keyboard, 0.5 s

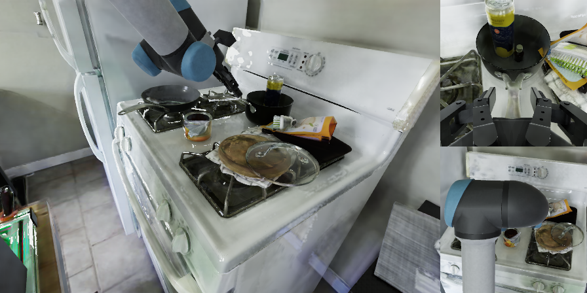R 55 222 684, 60 76 24, 37 0 -93, 47. Camera 350, 3 54 84, 100 -5 0

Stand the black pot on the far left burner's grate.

> d4 f29 w1
